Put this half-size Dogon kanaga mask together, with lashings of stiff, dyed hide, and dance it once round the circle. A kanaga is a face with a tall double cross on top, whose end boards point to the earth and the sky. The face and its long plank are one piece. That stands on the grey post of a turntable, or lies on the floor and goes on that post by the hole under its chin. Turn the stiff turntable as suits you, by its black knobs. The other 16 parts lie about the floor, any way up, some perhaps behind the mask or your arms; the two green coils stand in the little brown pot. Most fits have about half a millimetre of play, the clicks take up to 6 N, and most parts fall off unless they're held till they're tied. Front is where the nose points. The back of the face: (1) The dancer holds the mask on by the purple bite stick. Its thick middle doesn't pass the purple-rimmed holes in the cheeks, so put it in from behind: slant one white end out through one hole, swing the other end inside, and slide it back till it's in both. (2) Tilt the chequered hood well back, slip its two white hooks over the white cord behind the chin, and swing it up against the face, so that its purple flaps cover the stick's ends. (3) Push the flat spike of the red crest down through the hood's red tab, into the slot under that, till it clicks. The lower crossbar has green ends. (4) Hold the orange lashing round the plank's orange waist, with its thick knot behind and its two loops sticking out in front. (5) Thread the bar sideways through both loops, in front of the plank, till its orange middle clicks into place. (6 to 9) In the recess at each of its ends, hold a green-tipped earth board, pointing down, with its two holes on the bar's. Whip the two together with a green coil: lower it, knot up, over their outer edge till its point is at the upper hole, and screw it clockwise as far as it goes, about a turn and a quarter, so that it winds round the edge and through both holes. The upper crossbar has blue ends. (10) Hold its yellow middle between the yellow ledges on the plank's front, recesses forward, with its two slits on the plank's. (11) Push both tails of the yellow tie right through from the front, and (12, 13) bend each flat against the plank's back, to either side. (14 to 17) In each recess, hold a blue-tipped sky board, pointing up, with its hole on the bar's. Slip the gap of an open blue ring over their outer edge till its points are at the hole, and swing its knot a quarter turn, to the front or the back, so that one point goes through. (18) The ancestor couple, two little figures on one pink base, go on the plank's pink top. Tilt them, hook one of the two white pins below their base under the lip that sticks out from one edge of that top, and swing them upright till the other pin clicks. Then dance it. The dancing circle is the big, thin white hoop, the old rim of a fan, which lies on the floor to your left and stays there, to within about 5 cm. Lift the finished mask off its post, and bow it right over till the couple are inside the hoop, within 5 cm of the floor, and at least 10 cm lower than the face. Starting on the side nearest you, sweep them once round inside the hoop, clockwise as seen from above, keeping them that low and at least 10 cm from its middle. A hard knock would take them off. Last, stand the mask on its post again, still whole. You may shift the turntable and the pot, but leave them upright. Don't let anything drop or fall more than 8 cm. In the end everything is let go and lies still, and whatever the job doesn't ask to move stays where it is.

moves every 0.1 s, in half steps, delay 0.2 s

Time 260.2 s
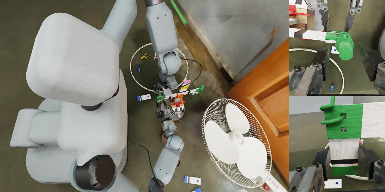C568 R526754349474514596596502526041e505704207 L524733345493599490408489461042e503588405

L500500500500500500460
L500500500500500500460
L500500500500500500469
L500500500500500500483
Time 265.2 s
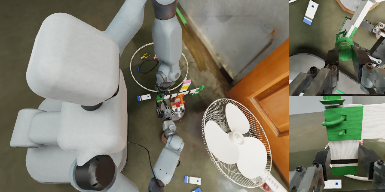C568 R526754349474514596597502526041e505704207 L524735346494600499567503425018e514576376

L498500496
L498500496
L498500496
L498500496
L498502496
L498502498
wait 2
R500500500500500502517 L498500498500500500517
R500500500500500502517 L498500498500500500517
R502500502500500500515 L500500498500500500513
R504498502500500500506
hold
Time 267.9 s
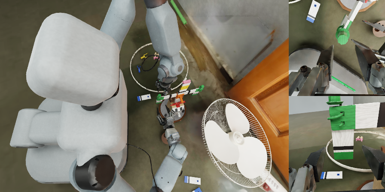C568 R529753337473514595596503527057e504700199 L524723346493600499566504425033e502569380

R506496486 L502484500
R502498492 L502490500e486498512
R502498496 L500496500e492502512
hold
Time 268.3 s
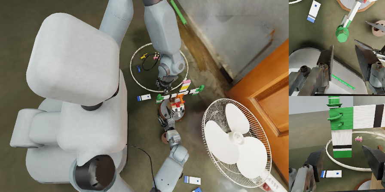C568 R530752334473514595596502527057e503700198 L525720345493600499566504425033e499567380

hold
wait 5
R518514490496508504500e500496494
R569554457486528514500e500486480
R632616400472554523500e497470462
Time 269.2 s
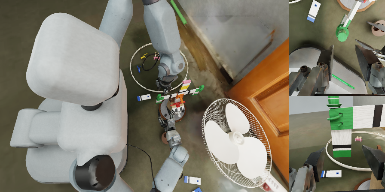C568 R531752334474514596597503526057e503699197 L525720345493600499566503425033e499568382

R685674319456576527500e497458448
R616620366468548517500e497472466
R621628314464554515500e495468464
R665660207452584519500e495456454
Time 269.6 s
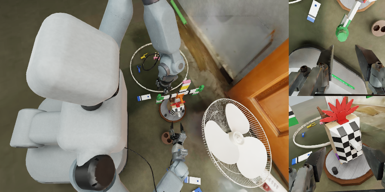C568 R558774310509531595597519485057e502694190 L525720345493600499566503425033e499568382

R610626256458558513500e493464462
R579598239460554509500e491466466
R584586184456570509500e491462466
R549564247462546505500e491468472
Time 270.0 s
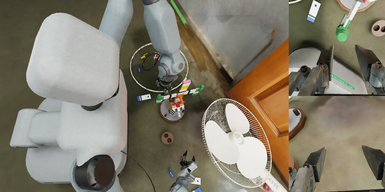C568 R583799263544556571577518438057e500687182 L525720345493600499566503425033e499568382

R523532308472532503500e494478480
R516518366482528502500e498486490
R508510400486516502500e498488490
R502504476
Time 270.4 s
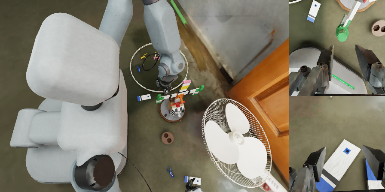C568 R593810216561570538551503414057e499682177 L525720345493600499566503425033e499568382

R502502508
hold
hold
hold
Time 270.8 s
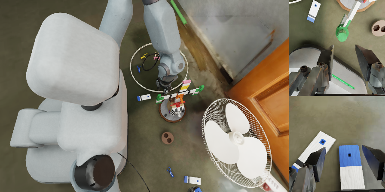C568 R594810208562572533547500412057e498680176 L525720345493600499566503425033e499568382

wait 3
R496504496
R492508492
R490508488
R490510490
R490510490
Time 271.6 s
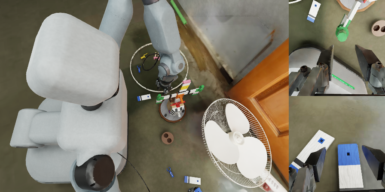C568 R593811207561572533547500412057e498681177 L525720345493600499566503425033e499568382

R490510490e484514500
R490510488e482514500
R494508488
R494508490
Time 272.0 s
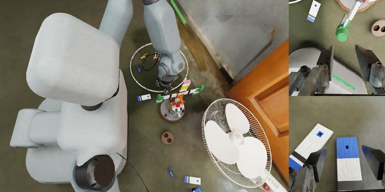C568 R591813205561572533548500412057e497682177 L525720345493600499566503425033e499568382

R494508494
R494510494
R496512492
R496512492
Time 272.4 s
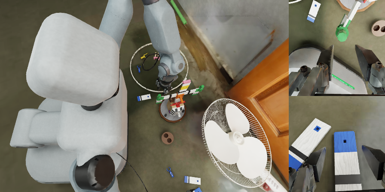C568 R590815203561572533547500412057e496684177 L525720345493600499566503425033e499568382

R496512490
R498508494
R498510496
R500512498
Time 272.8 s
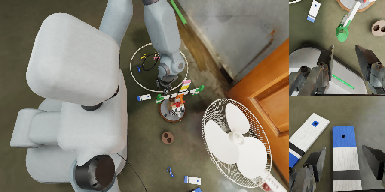C568 R589818202561572533547500412057e496686179 L525720345493600499566503425033e499568382

R500514498
R502508498
R502504498
R502504498
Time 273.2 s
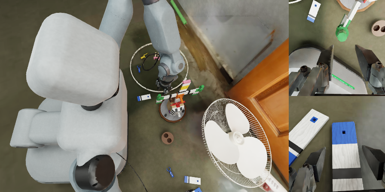C568 R589820202561572533547500412057e496688180 L525720345493600499566503425033e499568382

hold
hold
hold
hold
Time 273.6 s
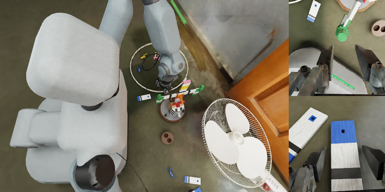C568 R589821202561572532547500412057e496688181 L525720345493600499566503425033e499568382

hold
R500500500500500500460
R500500500500500500460
R500500500500500500460
R500500500500500500461
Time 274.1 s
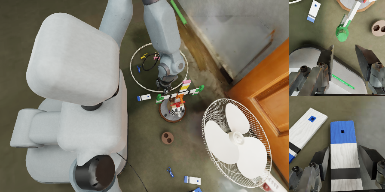C568 R589821202561572532547500412043e496689181 L525720345493600499566503425033e499568382

R500500500500500500461
R500500500500500500461
R502484502
R504470504
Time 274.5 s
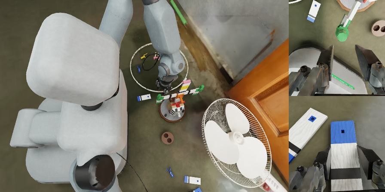C568 R589821202561572532547500412040e496688181 L525720345493600499566503425033e499568382

R524448526
R543438549
R533456545
R510484524
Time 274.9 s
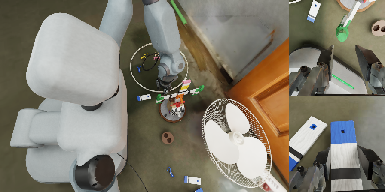C568 R592814203561573531546499411040e496684177 L525720345493600499566503425033e499568382

hold
R498500494
R498500496
R498502496
